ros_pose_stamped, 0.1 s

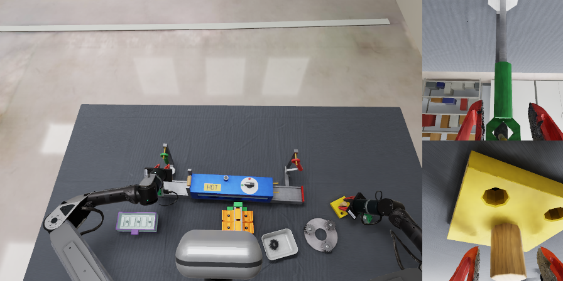R 401 -553 38, 31 34 -89, -73 68 0, 42. L 522 219 199, 71 -4 -70, 7 100 1, 29. Camera 62 -3 1261, 48 2 -88, -1 -100 -2
right_pose: {position: {x: 0.4008, y: -0.5527, z: 0.0376}, orientation: {x: -0.388, y: 0.892, z: 0.095, w: 0.213}}
right_gripper: {position: 0.0417}
left_pose: {position: {x: 0.5218, y: 0.2193, z: 0.1987}, orientation: {x: 0.035, y: 0.922, z: -0.010, w: 0.385}}
left_gripper: {position: 0.0288}

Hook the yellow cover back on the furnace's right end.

right_pose: {position: {x: 0.4018, y: -0.5533, z: 0.0337}, orientation: {x: -0.389, y: 0.892, z: 0.092, w: 0.212}}
right_gripper: {position: 0.0422}
left_pose: {position: {x: 0.5219, y: 0.2194, z: 0.1985}, orientation: {x: 0.035, y: 0.922, z: -0.010, w: 0.385}}
left_gripper: {position: 0.0296}
